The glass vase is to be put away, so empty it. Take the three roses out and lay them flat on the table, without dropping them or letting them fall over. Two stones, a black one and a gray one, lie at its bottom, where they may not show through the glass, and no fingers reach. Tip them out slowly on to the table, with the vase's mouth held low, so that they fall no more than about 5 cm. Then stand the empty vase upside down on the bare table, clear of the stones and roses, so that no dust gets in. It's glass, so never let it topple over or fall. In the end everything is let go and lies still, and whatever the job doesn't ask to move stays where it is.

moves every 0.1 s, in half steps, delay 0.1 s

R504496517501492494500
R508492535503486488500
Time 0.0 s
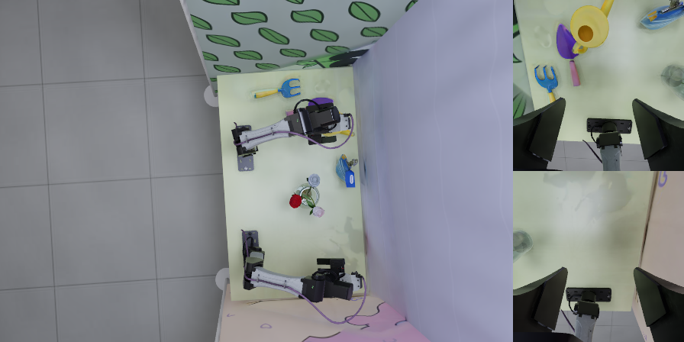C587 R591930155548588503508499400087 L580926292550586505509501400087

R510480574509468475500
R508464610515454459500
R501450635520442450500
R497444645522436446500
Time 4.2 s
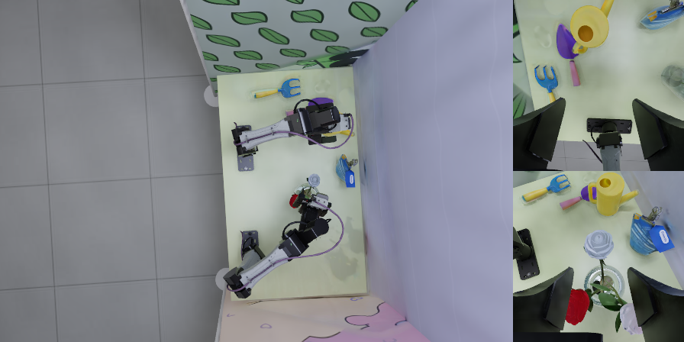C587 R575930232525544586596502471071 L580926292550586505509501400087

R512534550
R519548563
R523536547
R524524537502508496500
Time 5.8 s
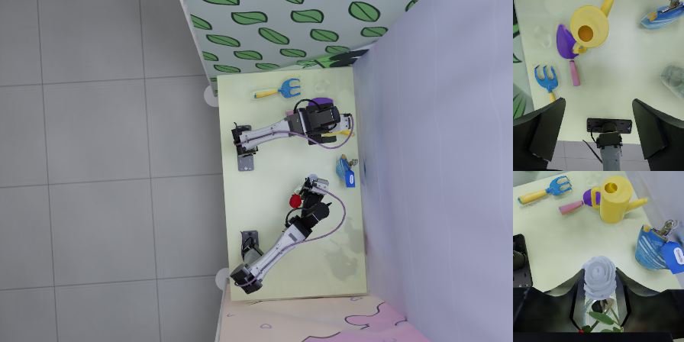C587 R577939245522543587597501475033 L580926292550586505509501400087

R506500501500506500488
R506500501500506500494
R506500501500506500494
R506500501500506500494
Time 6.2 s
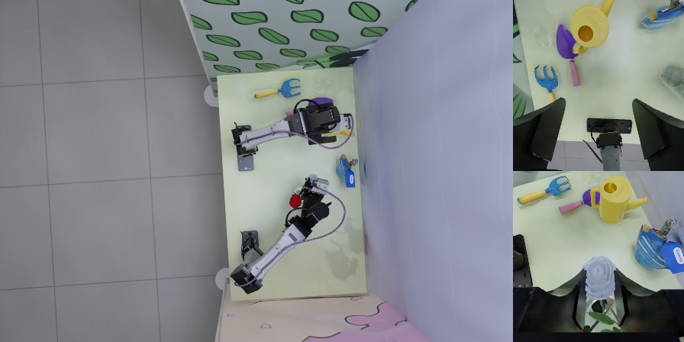C587 R578939245523543587597501474031 L580926292550586505509501400087

R506500501500504500504
R506482499502504500500
R504466498504504498500
R504426498506504499500
R502388498508504497500
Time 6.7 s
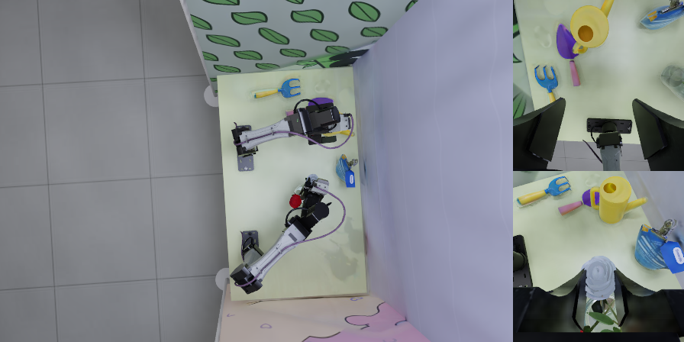C587 R578938245523543587597501474031 L580926292550586505509501400087

R501358494510504497500
R493358489510504501500
R490372485505502507500
R488382484503502510500
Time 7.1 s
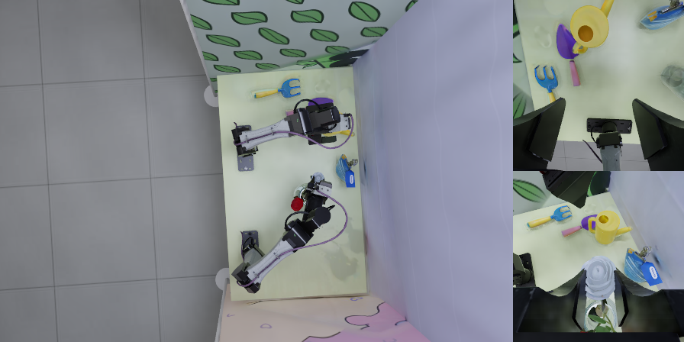C587 R579913246527533591596496473031 L580926292550586505509501400087

R484388484501500510500
R482392482501500512500
R482422480499500512500
R484452480496500514500
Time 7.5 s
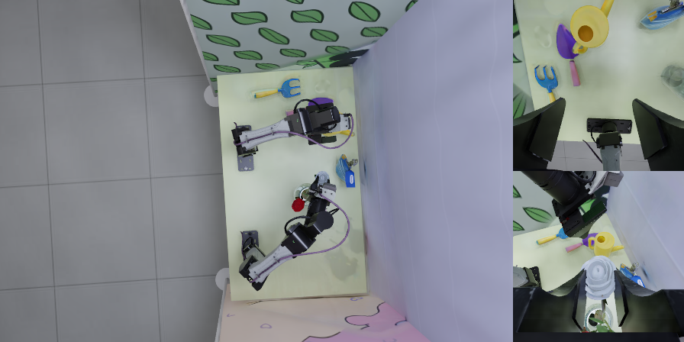C587 R579890247528526593596495473031 L580926292550586505509501400087

R486496480492500517500
R490514485492500517500
R490520485492500515500
R491512487497500510500
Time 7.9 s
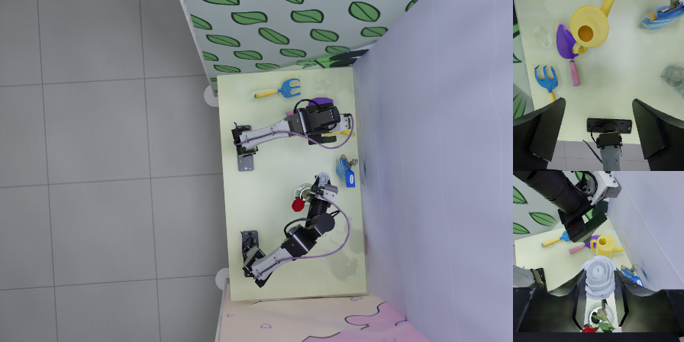C587 R578885246527528592596497473031 L580926292550586505509501400087

R493506489497500508500
R495504489499500506500
R495502489499500506500
R495502489499500506500
R495502489499500506500
R495502489499500506500
R495502489499500506500
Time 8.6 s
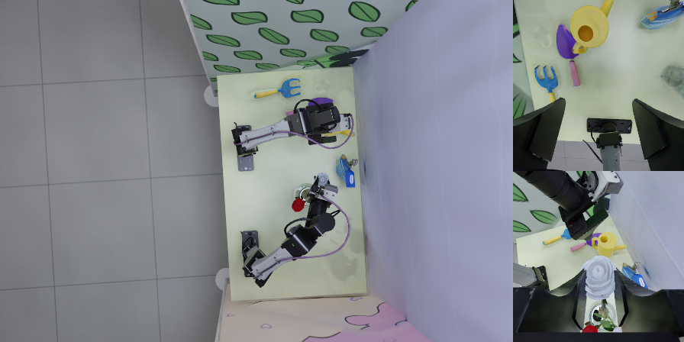C587 R578886246527529592596498473031 L580926292550586505509501400087

R495502491
R493500493
R494498495
R494496495
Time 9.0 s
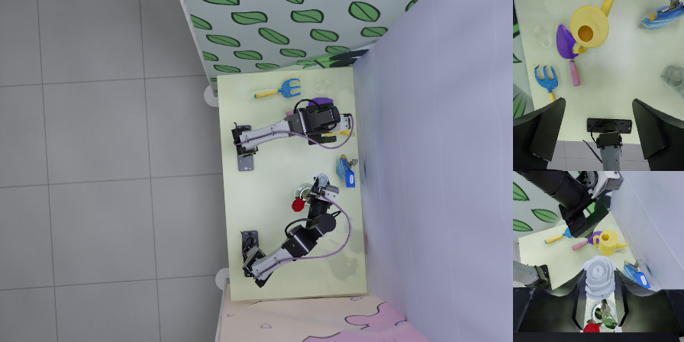C587 R577887245526530592596500473031 L580926292550586505509501400087

R496496496
R496496496
R496496496
R496496496
R496496496
R496496496
R496496496
R496496496
R496496498
R496496498
R512496499502500498500
R528496503505500494500
R570506502507502491500
R608514506510504485500
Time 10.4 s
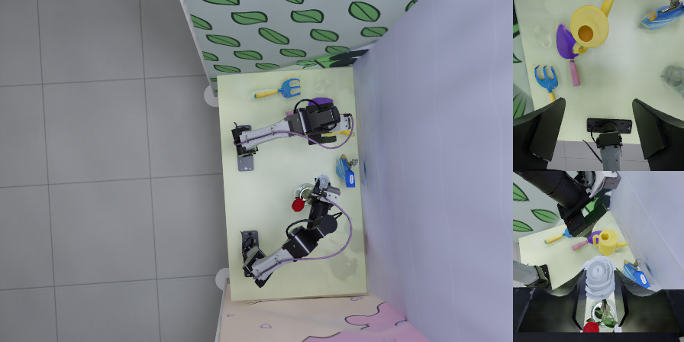C587 R579887244526529592596501472031 L580926292550586505509501400087

R640544492506512487500
R652568477501518490500
R629594442492530501500
R606606416485538510500
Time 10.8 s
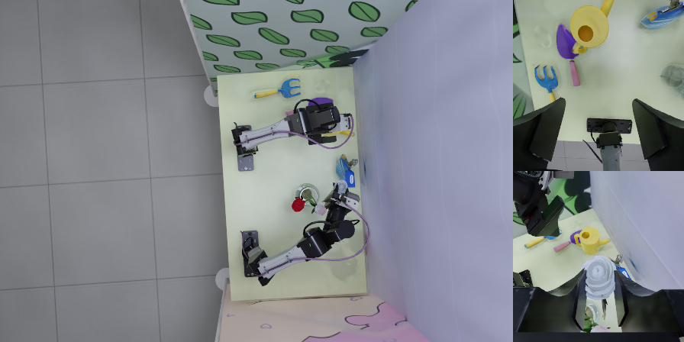C587 R598897238536531588592503462031 L580926292550586505509501400087

R567618389476544517500
R540614366471552521500
R513612351467554522500
R498620345465556528500
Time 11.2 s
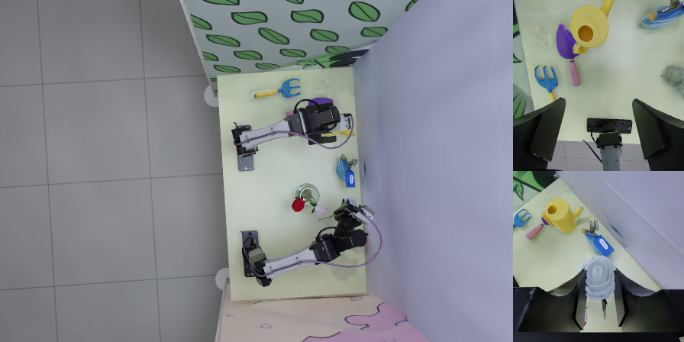C587 R610919220548548574580512441031 L580926292550586505509501400087

R494636342461554538500
R492650340459554544500
R492656338458554548500
R488660338460552550500
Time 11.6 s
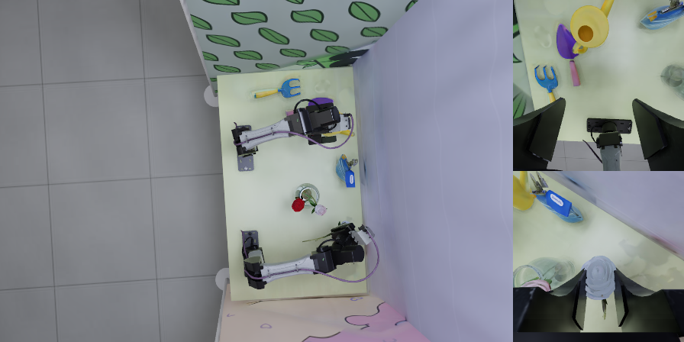C587 R610939196554568550557514419031 L580926292550586505509501400087

R490660338460548554500
R492668338461546558500
R477674336462544564500
R456670336464540566500
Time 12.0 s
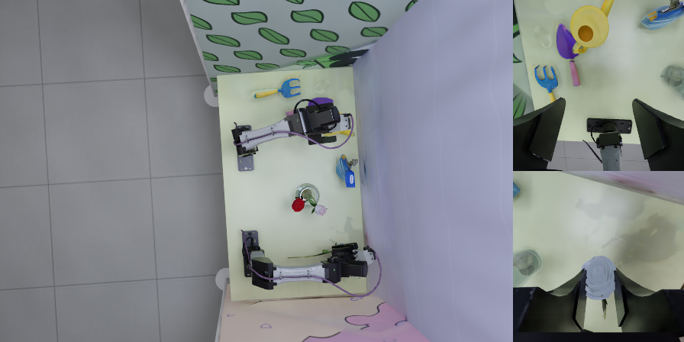C587 R611961171545586525529512405031 L580926292550586505509501400087

R428658339468536569500
R409650343470534571500
R413632383477522560500
R420612422482512548500
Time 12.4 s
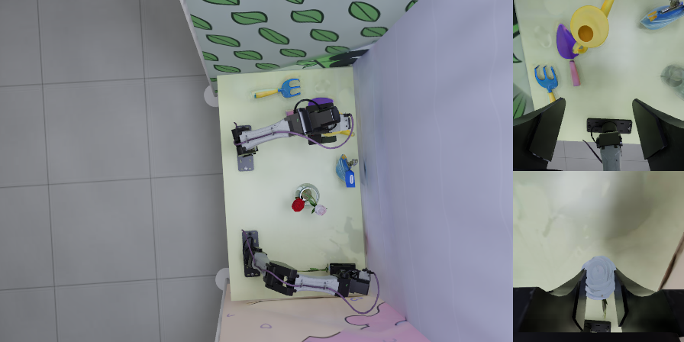C587 R605985146521598507502507400031 L580926292550586505509501400087

R442584463486502533500
R466568482490496519500
R481546486491494511500
R485534488493494509500
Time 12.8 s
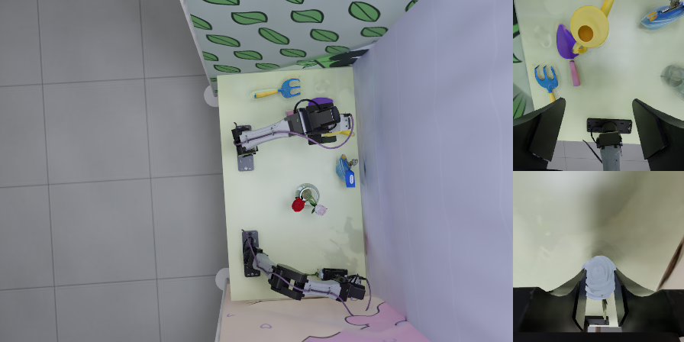C587 R598997140507600503496504400031 L580926292550586505509501400087

R485524490493494509530
R485522492493492509530
R483522494493492511519
R479522494492494513500
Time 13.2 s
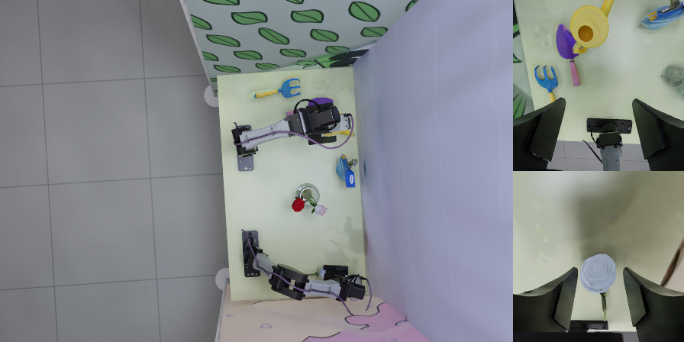C587 R599997140509600503496503400060 L580926292550586505509501400087

R477522493494494513500
R477522493494494513500
R476522495494494513500
R476522495494494513500
R476496497495494507500
R476472499494494499500
R477424526501488478500
R478378550505484458500
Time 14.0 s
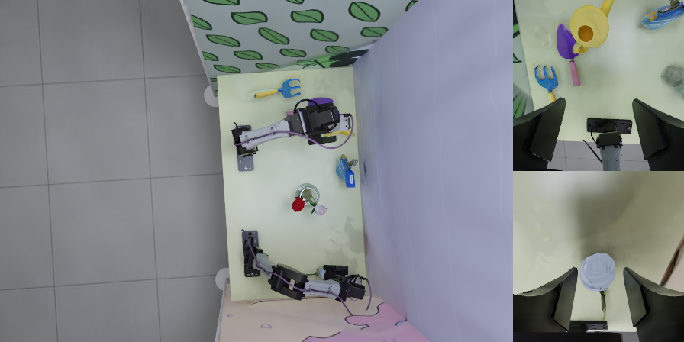C587 R599996140511599502497503400060 L580926292550586505509501400087

R473358596517472436500
R469364633529460425500
R451394665539446424500
R450408673541438422500
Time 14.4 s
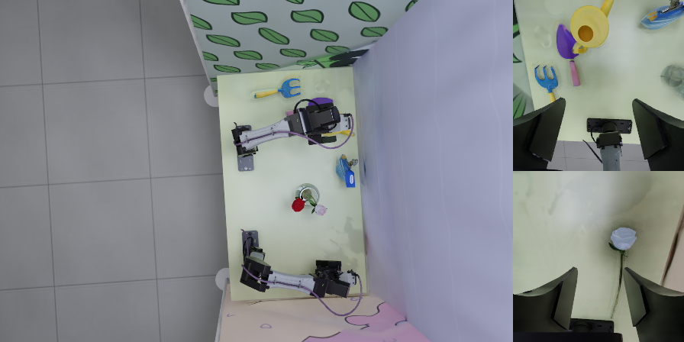C587 R593973153543589512509509401060 L580926292550586505509501400087

R450414673543432422500
R450408673543428420500
R442404669543424420506
R433402663545422423506
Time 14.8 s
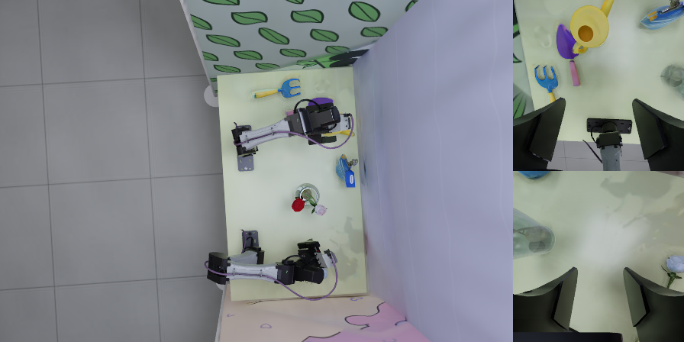C587 R582960179564561546546517413061 L580926292550586505509501400087

R417402647545420427507
R404402636544420431500
R410418602535432444500
R421430577530444453500
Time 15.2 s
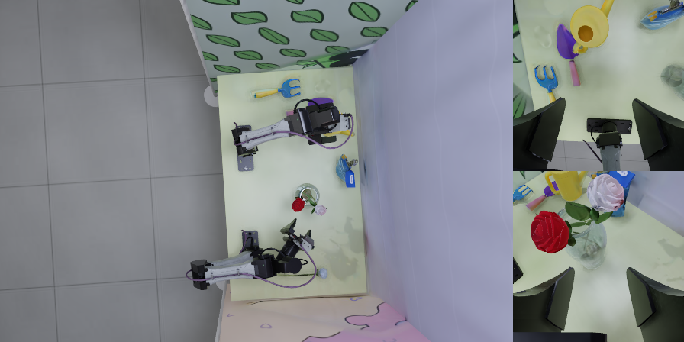C587 R567947202554525580581510442069 L580926292550586505509501400087

R457454543518466470500
R481476524510482483500
R497484512505492491500
R499492508505496493500
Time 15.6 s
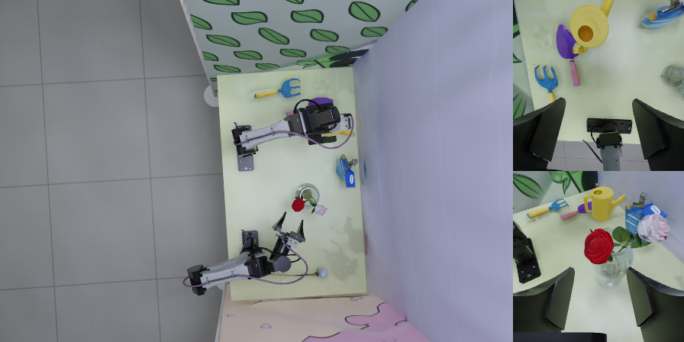C587 R559941208541511590591502458069 L580926292550586505509501400087

R499494506503496494500
R499496506503496494500
R499496506503496494500
R502496504501498494500
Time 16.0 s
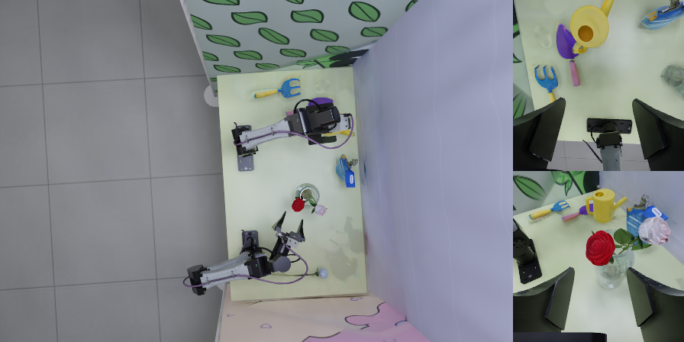C587 R559940209541510591591502459069 L580926292550586505509501400087

R502498504501498494500
R504498504501498494500
R504498504501498494500
R504498504501498494500
R504498504501498494500
R504498504501498494500
R502500504
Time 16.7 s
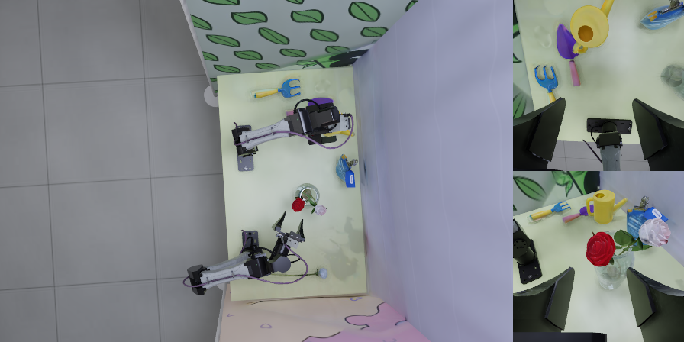C587 R559940209540509591591502459069 L580926292550586505509501400087

hold
hold
hold
hold
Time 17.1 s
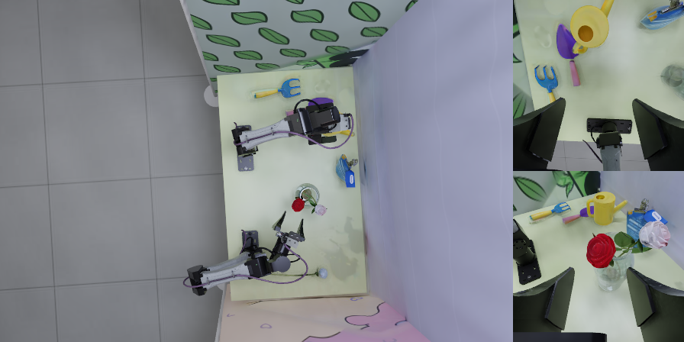C587 R559940209540508591592501460069 L580926292550586505509501400087

hold
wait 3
R507506511
R511510523
R523520543
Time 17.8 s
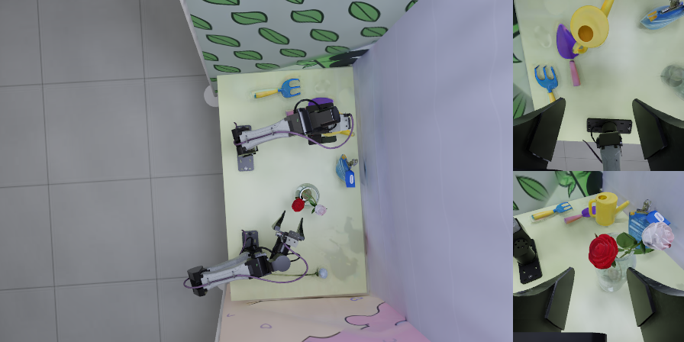C587 R558940211537508593593500463069 L580926292550586505509501400087

R540524553500510500500
R547520548502514498500
R548508536504518496500
R541488513507520493494
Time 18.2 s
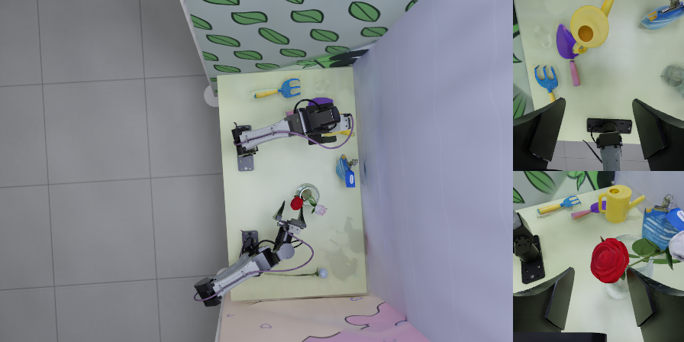C587 R560947220532512594595503468069 L580926292550586505509501400087

R530476501507516491494
R523478495507514493488
R517484496505512494488
R515486496504510496488
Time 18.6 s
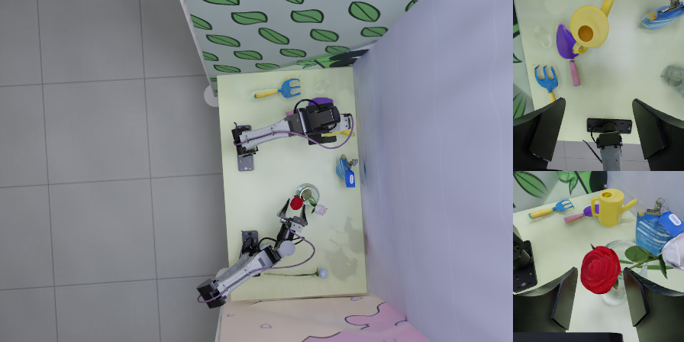C587 R563947222536510593593501464057 L580926292550586505509501400087

R511490495502508498488
R511490493502508498488
R511492493502508500488
R511492495502508500488
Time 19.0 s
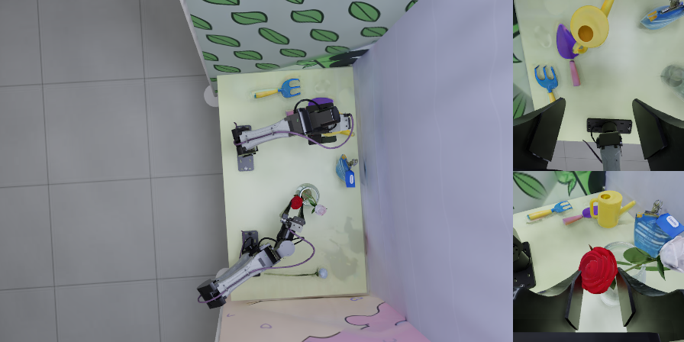C587 R563946222536509593593500463039 L580926292550586505509501400087

R511492495502508500488
R511492493502508498488
R511492493502508498488
R511492493502508498494
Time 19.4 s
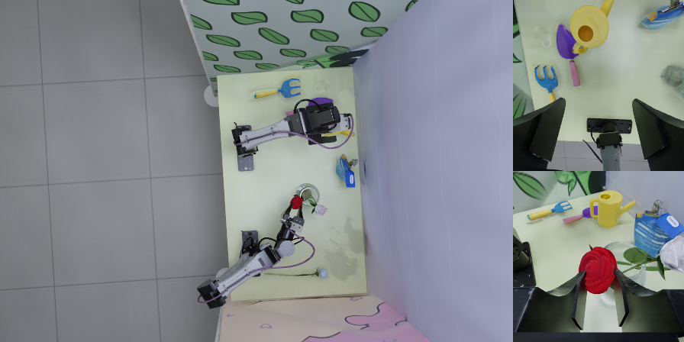C587 R563946222536509593593500463032 L580926292550586505509501400087

R511492493502508500494
R511492493502508498494
R511492495502508500504
R507476493502508500500
R505458491502508498500
R501420488502506498500
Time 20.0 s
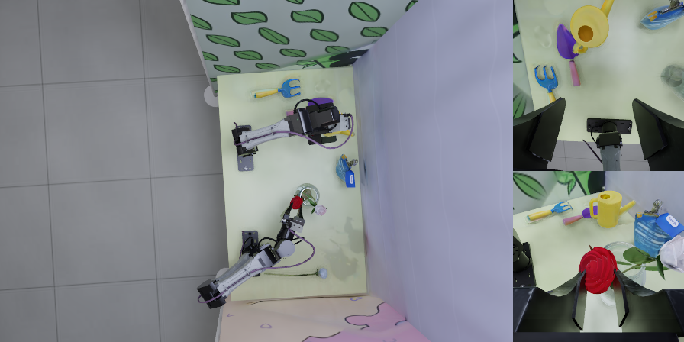C587 R563946222537509592593501463032 L580926292550586505509501400087

R496386485500506500500
R490360483
R484362480498504504500
R482376478495506509500
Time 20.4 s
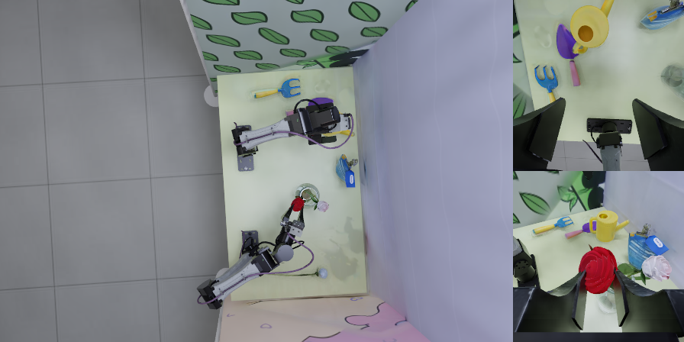C587 R562926221538503593593497463032 L580926292550586505509501400087

R482388478492504513500
R482394478490504513500
R481390476493504511500
R484416478493504509500
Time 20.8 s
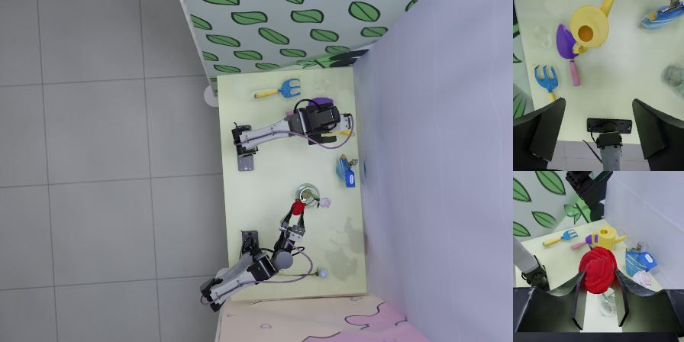C587 R559903219538503593593498462032 L580926292550586505509501400087

R486448480491504511500
R490488485490504513500
R493506487491504511500
R495512487493504509500
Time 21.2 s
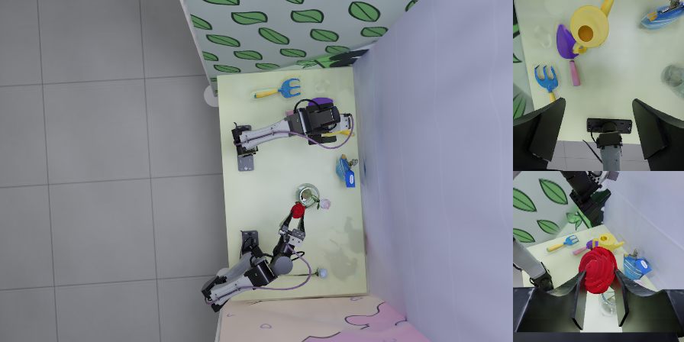C587 R558893218538505592592499462032 L580926292550586505509501400087

R495504489495504506500
R497500490
R497498490
R497496490
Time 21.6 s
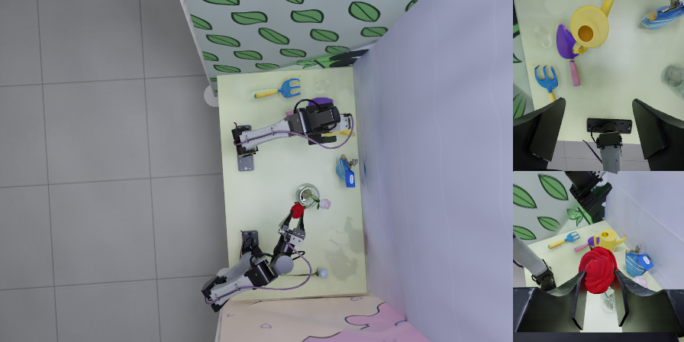C587 R558894217538507592592500462032 L580926292550586505509501400087

R497496490
R497496490
R497496490
R497496490
R497496490
R497496490
R497496490
R497496490
R497494492
R499494494
R498496496
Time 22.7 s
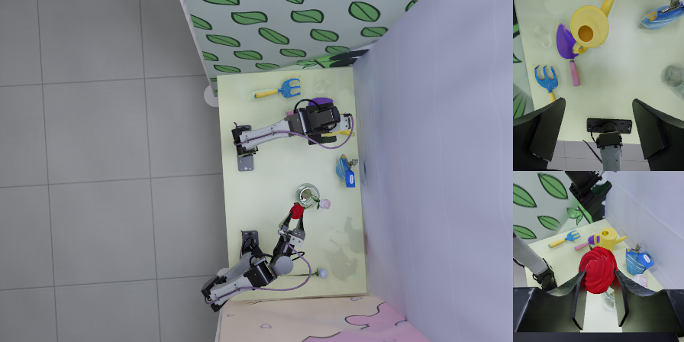C587 R557894217538508592592501461032 L580926292550586505509501400087

R500496496
R500496496
R500494496
R500494496
R500494496
R500494496
R500494496
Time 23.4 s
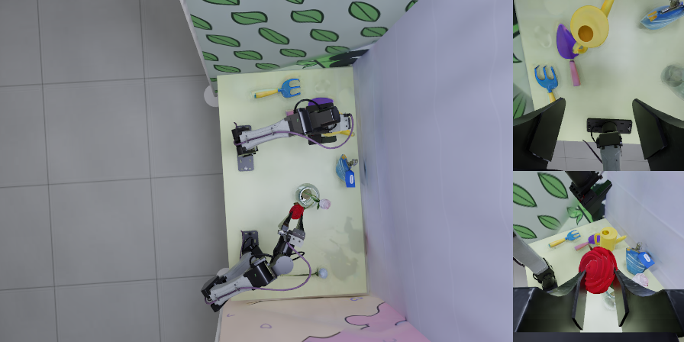C587 R557894217538508592592501461032 L580926292550586505509501400087

R500496496
hold
hold
hold
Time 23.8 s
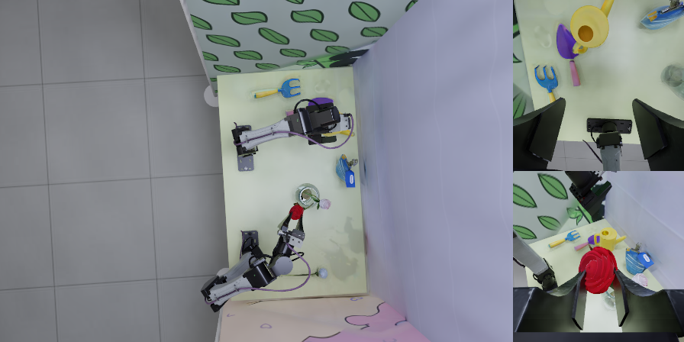C587 R557894216539508592592501461032 L580926292550586505509501400087

hold
R516496488493504505500
R529494475487508511500
R550490449479516524500
R554500434475516539500
R549524423477516556500
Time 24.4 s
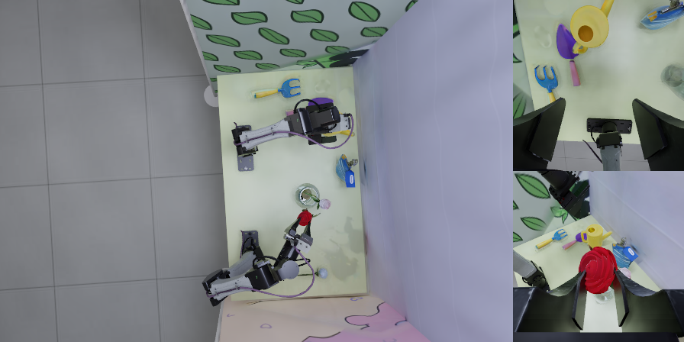C587 R566889209551515585586501449032 L580926292550586505509501400087

R535550425484514569500
R522588434491514579500
R521608442497518582500
R518634450498524584500
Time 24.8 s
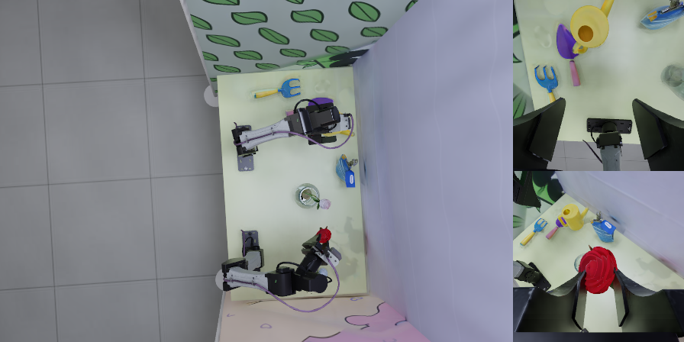C587 R581894194558539572571518432032 L580926292550586505509501400087

R523646454496528584500
R524668452492536586500
R523688444486542591500
R519696440482546590500
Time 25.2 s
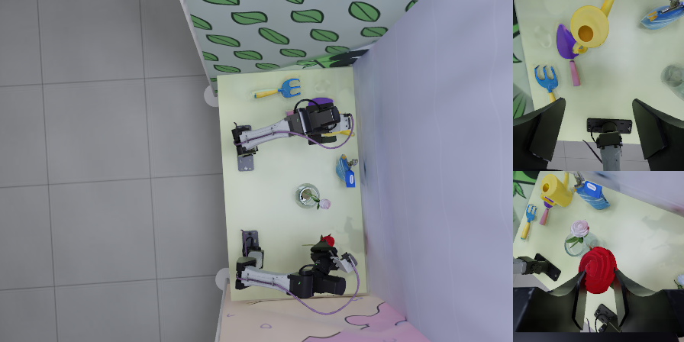C587 R587915186549563561548539421032 L580926292550586505509501400087

R517692438478548588500
R519690436474548586500
R526690434472548583500
R528692433467546581500
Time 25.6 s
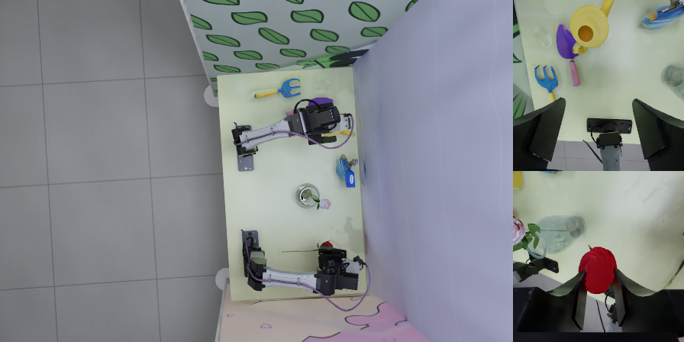C587 R591945176526587543511541410032 L580926292550586505509501400087

R526694431465544580500
R508696430459542580500
R490696430455540579500
R476666447461530562500
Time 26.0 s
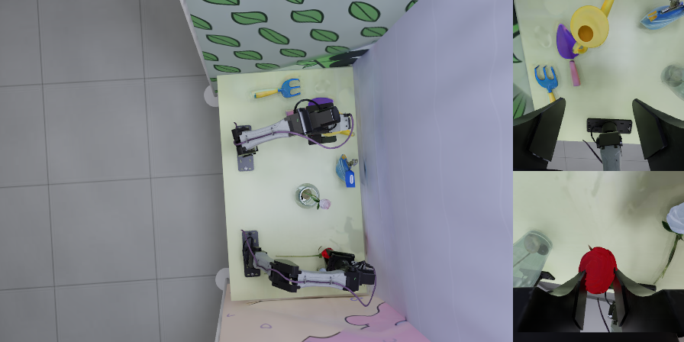C587 R597975166495597523480522404032 L580926292550586505509501400087

R468638460470522547500
R468594478481514528500
R471570489490510519500
R472546497494508515500
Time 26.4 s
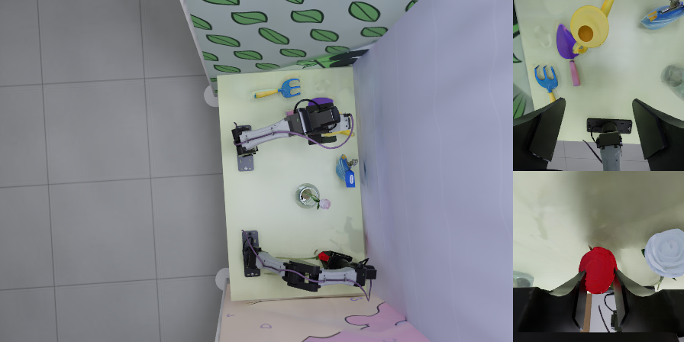C587 R597995160479597511469504405032 L580926292550586505509501400087

R470532501498508516500
R470524503498506516529
R470524503500506516529
R468522502500506516519
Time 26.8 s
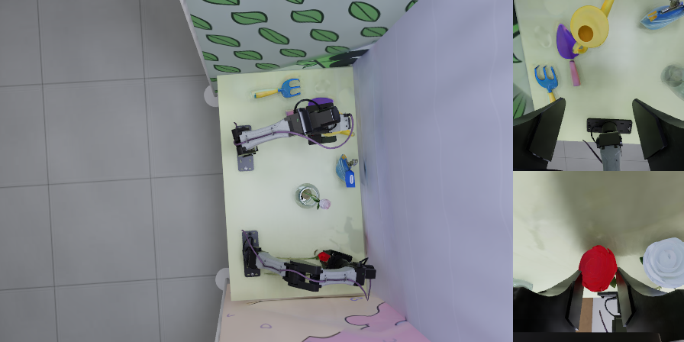C587 R598997159480598509468502405050 L580926292550586505509501400087

R463520504500506518500
R461520504502506520500
R459518505502506520500
R459518505502506520500
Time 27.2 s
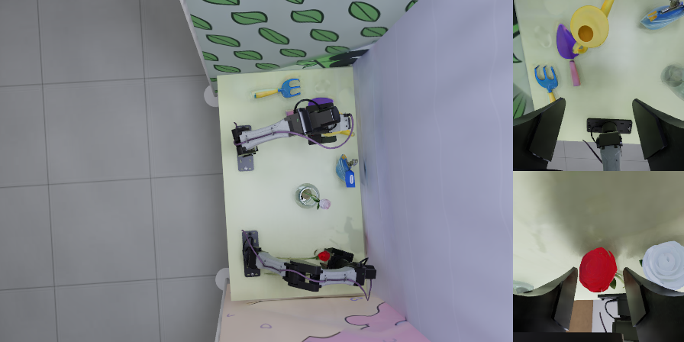C587 R599998159481598509468502405060 L580926292550586505509501400087

R459518505502506520500
R459498505500504516500
R459478505497504510500
R464432514495498491500
R469386523491494475500
R469350545490480450500
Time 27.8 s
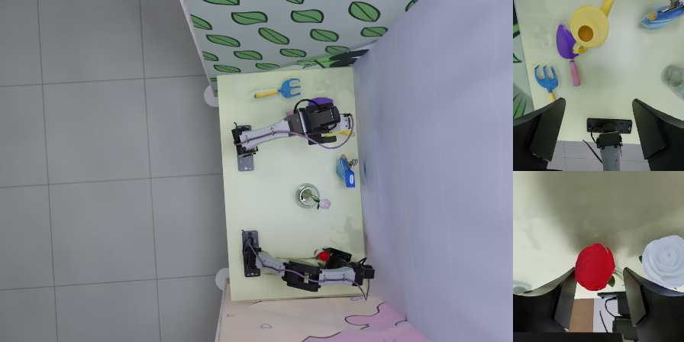C587 R596995159482598508468501405060 L580926292550586505509501400087

R464342568489468436500
R448366583494458433500
R450388583496454429500
R459410578500452426500
